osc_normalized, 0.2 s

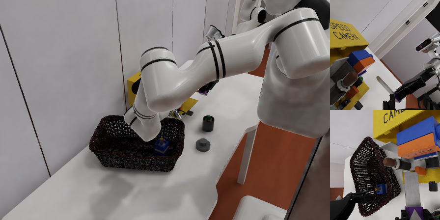R 294 -80 167, 24 68 -69, -2 -71 -70, 29. L 303 12 214, 3 -97 -24, -69 -20 70, 56. Camera -50 783 731, 42 -70 -58, -86 -51 0

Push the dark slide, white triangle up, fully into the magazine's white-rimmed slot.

[-0.019, -0.012, -0.076, -0.219, 0.022, 0.000, 1.00, -0.013, 0.019, -0.010, 0.086, -0.202, -0.074, -0.81]
